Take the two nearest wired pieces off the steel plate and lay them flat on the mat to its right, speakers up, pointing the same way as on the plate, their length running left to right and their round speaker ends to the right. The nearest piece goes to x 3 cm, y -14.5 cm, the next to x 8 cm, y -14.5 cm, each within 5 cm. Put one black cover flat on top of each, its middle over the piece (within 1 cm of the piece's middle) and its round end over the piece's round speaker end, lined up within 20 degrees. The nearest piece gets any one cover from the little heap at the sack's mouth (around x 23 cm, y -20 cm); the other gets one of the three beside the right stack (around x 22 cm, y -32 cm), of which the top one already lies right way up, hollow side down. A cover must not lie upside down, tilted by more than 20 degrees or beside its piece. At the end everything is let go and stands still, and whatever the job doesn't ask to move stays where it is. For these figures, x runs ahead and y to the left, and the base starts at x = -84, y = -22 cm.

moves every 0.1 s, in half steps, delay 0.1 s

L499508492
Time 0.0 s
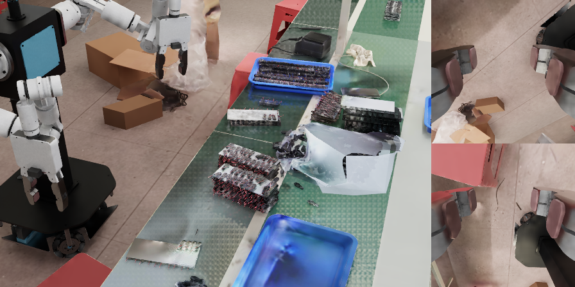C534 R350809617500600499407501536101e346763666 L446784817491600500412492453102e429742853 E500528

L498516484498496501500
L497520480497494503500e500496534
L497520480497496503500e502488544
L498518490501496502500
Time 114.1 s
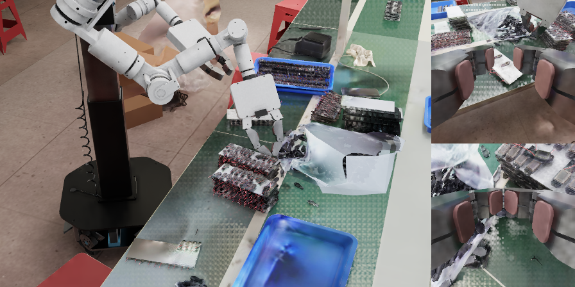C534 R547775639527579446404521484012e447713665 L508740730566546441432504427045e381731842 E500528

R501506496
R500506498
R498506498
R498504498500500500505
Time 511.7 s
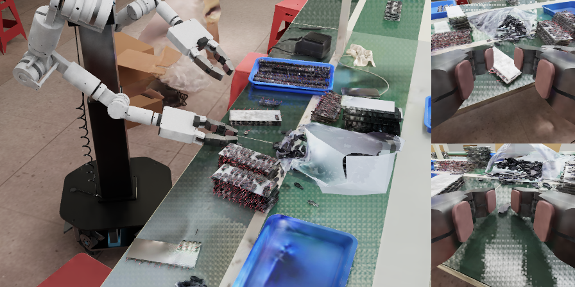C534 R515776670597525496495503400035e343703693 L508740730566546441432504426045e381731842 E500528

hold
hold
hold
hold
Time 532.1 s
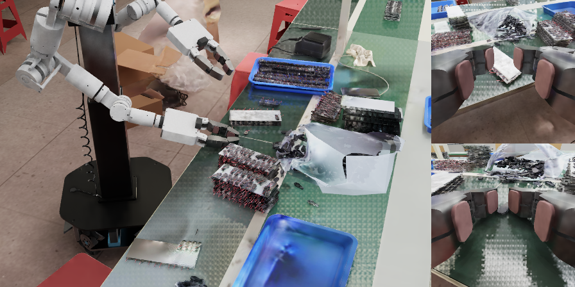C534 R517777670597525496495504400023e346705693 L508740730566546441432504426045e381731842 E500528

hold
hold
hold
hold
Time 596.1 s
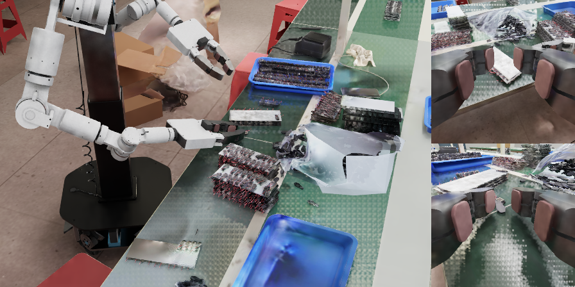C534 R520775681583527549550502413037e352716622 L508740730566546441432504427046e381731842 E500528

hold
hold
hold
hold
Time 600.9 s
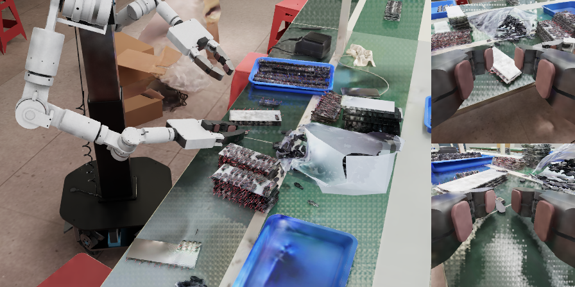C534 R520775681583527549550502413037e352716622 L508740730566546441432504427047e381731842 E500528

hold
hold
hold
hold
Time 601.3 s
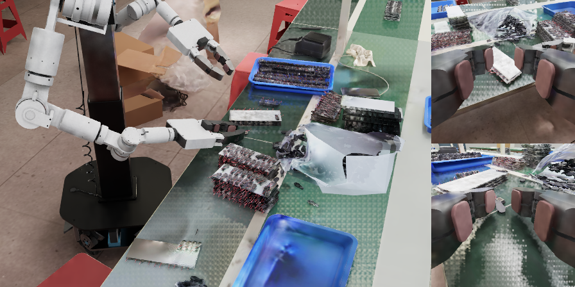C534 R520775681583527549550502413037e352716622 L508740730566546441432504427046e381731842 E500528

hold
hold
hold
hold
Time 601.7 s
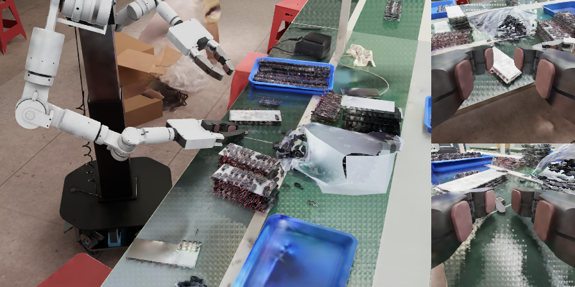C534 R520775681583527549550502413037e352716622 L508740730566546441432504427046e381731842 E500528

hold
hold
hold
hold
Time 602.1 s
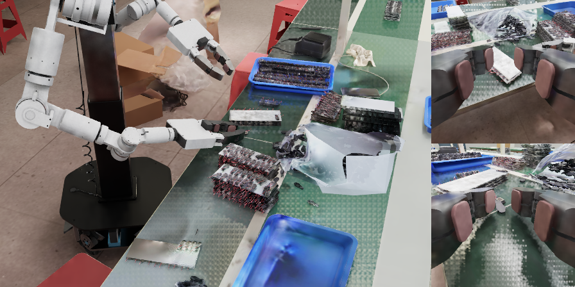C534 R520775681583527549550502413037e352716622 L508740730566546441432504427046e381731842 E500528

hold
hold
hold
hold
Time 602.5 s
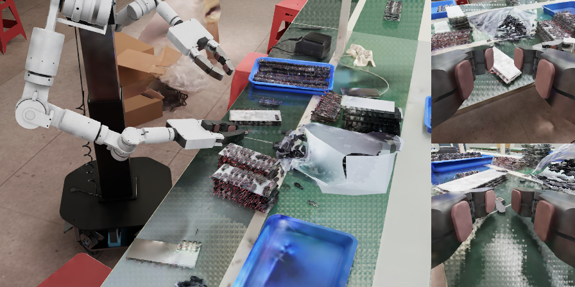C534 R520775681583527549550502413037e352716622 L508740730566546441432504427045e381731842 E500528

hold
hold
hold
hold
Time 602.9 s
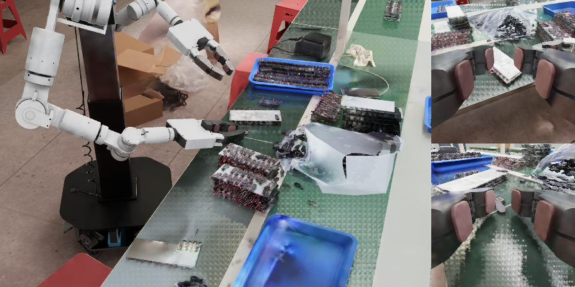C534 R520775681583527549550502413037e352716622 L508740730566546441432504427045e381731842 E500528

hold
hold
hold
hold
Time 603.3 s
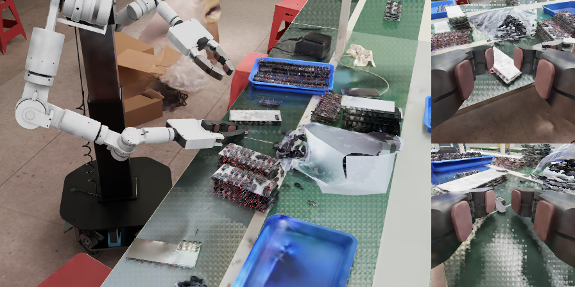C534 R520775681583527549550502413037e352716622 L508740730566546441432504427045e381731842 E500528

hold
hold
hold
hold
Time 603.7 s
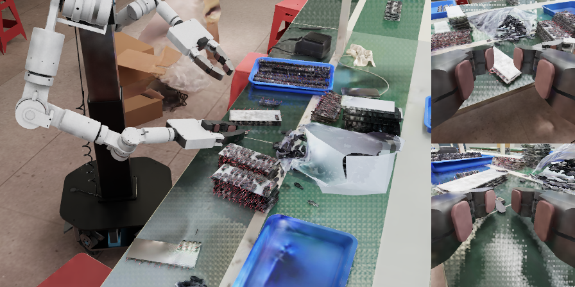C534 R520775681583527549550502413037e352716622 L508740730566546441432504427045e381731842 E500528

hold
hold
hold
hold
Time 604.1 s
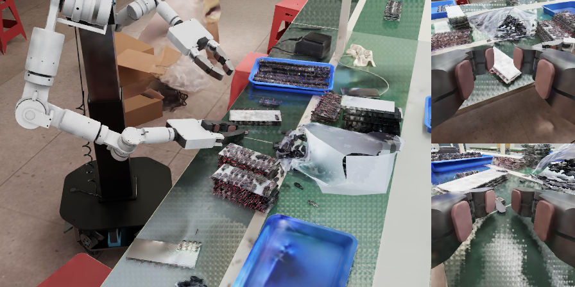C534 R520775681583527549550502413037e352716622 L508740730566546441432504427045e381731842 E500528

hold
hold
hold
hold
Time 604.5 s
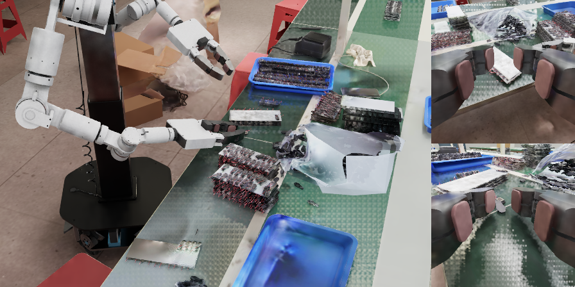C534 R520775681583527549550502413037e352716622 L508740730566546441432504427045e381731842 E500528

hold
hold
hold
hold
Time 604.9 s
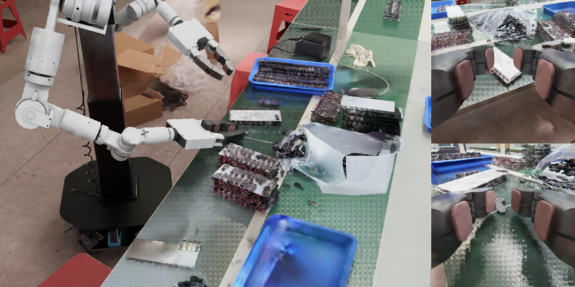C534 R520775681583527549550502413037e352716622 L508740730566546441432504427046e381731842 E500528

hold
hold
hold
hold
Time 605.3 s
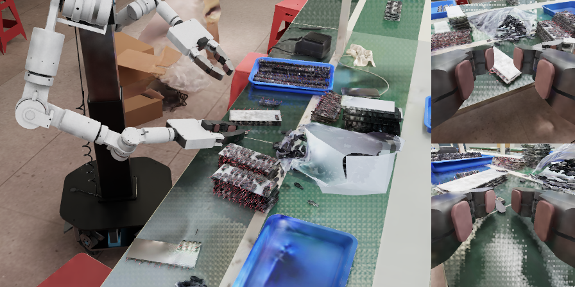C534 R520775681583527549550502413037e352716622 L508740730566546441432504427046e381731842 E500528

hold
hold
hold
hold
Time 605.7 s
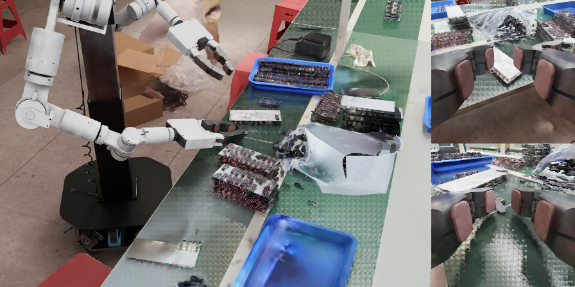C534 R520775681583527549550502413037e352716622 L508740730566546441432504427046e381731842 E500528

hold
hold
hold
hold
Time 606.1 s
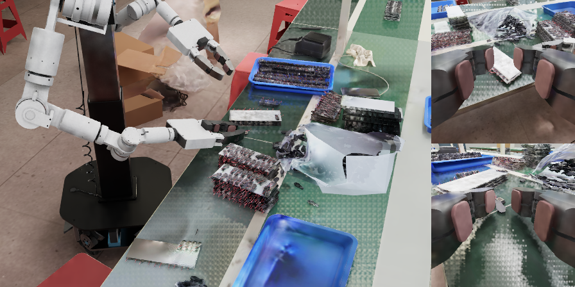C534 R520775681583527549550502413037e352716622 L508740730566546441432504427046e381731842 E500528

hold
hold
hold
hold
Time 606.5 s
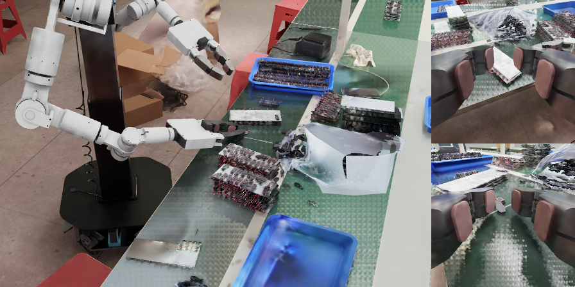C534 R520775681583527549550502413037e352716622 L508740730566546441432504427045e381731842 E500528

hold
hold
hold
hold
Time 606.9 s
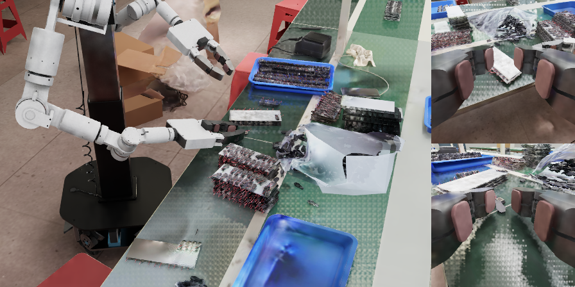C534 R520775681583527549550502413037e352716622 L508740730566546441432504427047e381731842 E500528

hold
hold
hold
hold
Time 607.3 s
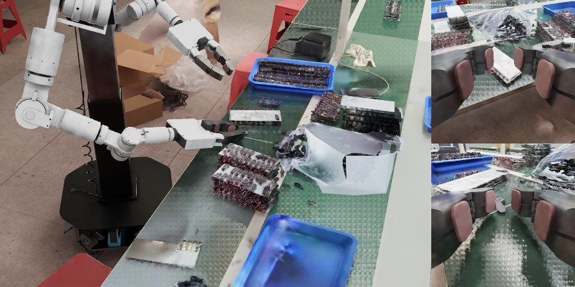C534 R520775681583527549550502413037e352716622 L508740730566546441432504427047e381731842 E500528

hold
hold
hold
hold
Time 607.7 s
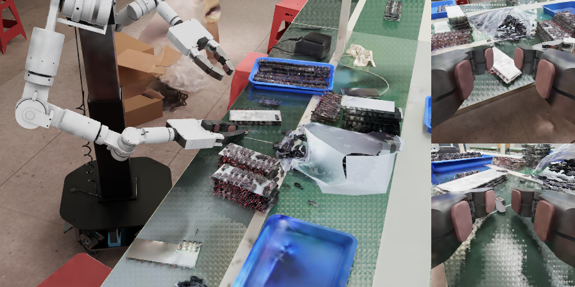C534 R520775681583527549550502413037e352716622 L508740730566546441432504427047e381731842 E500528

hold
hold
hold
hold
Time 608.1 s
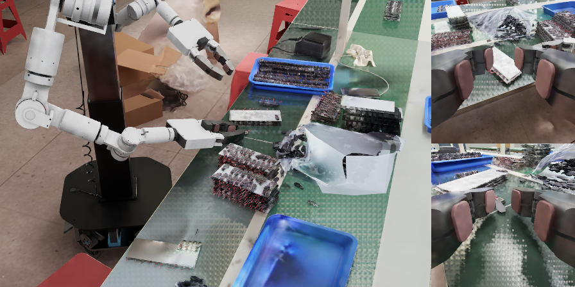C534 R520775681583527549550502413037e352716622 L508740730566546441432504427048e381731842 E500528

hold
hold
hold
hold
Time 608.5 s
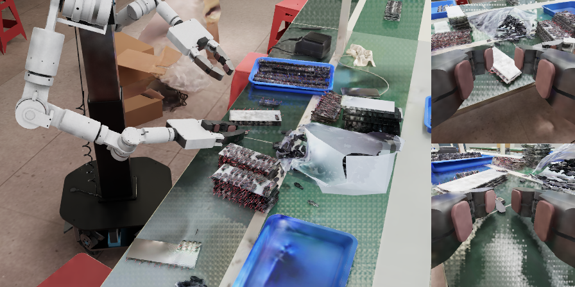C534 R520775681583527549550502413037e352716622 L508740730566546441432504427048e381731842 E500528

hold
hold
hold
hold
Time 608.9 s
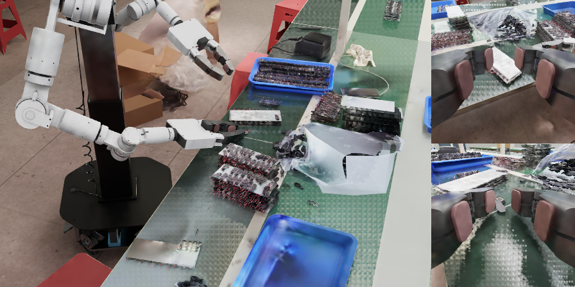C534 R520775681583527549550502413037e352716622 L508740730566546441432504427048e381731842 E500528

hold
hold
hold
hold
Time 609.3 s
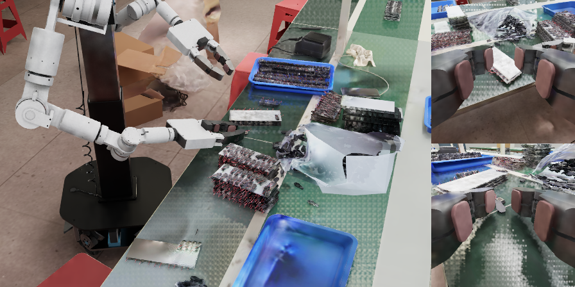C534 R520775681583527549550502413037e352716622 L508740730566546441432504427047e381731842 E500528

hold
hold
hold
hold
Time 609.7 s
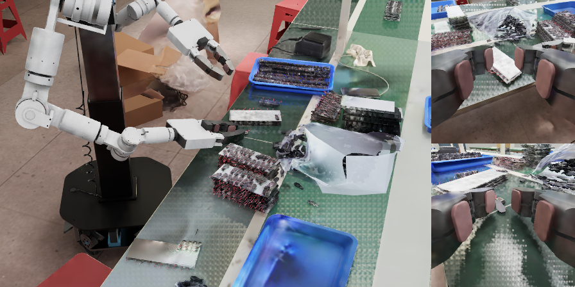C534 R520775681583527549550502413037e352716622 L508740730566546441432504427048e381731842 E500528

hold
hold
hold
R500500500
